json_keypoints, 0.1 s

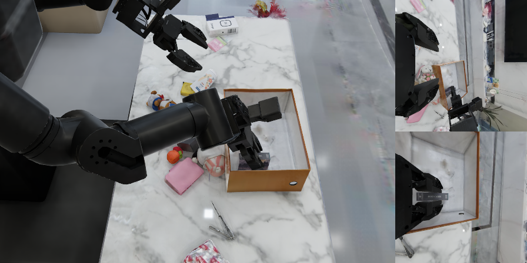R 530 1 62, 50 3 -86, 7 -100 0, 23. L 374 225 219, 81 -12 -58, -13 -99 2, 82. Camera 385 -550 911, -3 60 -80, 100 5 0
{"right": {"points": [469.6, -2.7, 165.7, 528.4, 22.8, 62.0, 531.2, -20.1, 62.0]}, "left": {"points": [277.0, 239.4, 289.1, 366.8, 174.5, 220.3, 380.6, 275.9, 218.7]}}

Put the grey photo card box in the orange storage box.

{"right": {"points": [469.6, -3.8, 154.1, 527.6, 28.4, 50.2, 531.8, -27.6, 50.4]}}
